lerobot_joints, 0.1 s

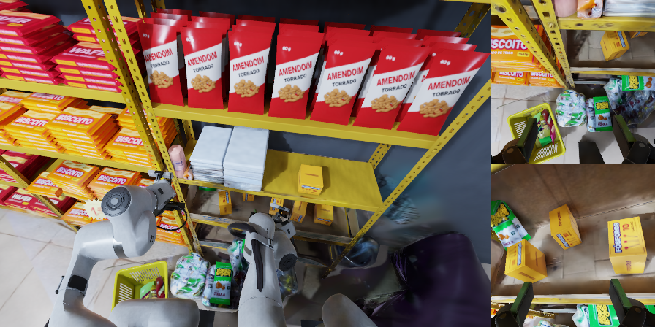R joints -47 -48 95 -142 159 169 -75, 458 -17 205, 81 21 -55, 1 -93 -36, 91. L joints 5 -63 6 -161 1 127 11, 350 360 404, 49 0 -87, -1 -100 -1, 90. Camera -62 54 1146, 66 3 -75, 8 -100 3
{"right_j1.pos": -46.7, "right_j2.pos": -48.1, "right_j3.pos": 95.3, "right_j4.pos": -141.6, "right_j5.pos": 158.9, "right_j6.pos": 169.1, "right_j7.pos": -74.7, "right_grip.pos": 100, "left_j1.pos": 5.4, "left_j2.pos": -63.0, "left_j3.pos": 6.0, "left_j4.pos": -160.8, "left_j5.pos": 1.0, "left_j6.pos": 127.0, "left_j7.pos": 11.4, "left_grip.pos": 99}

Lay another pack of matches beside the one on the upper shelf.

{"right_j1.pos": -50.9, "right_j2.pos": -55.1, "right_j3.pos": 101.7, "right_j4.pos": -138.3, "right_j5.pos": 154.0, "right_j6.pos": 168.1, "right_j7.pos": -67.0, "right_grip.pos": 100, "left_j1.pos": 5.4, "left_j2.pos": -63.0, "left_j3.pos": 6.0, "left_j4.pos": -160.8, "left_j5.pos": 1.0, "left_j6.pos": 127.0, "left_j7.pos": 11.4, "left_grip.pos": 99}
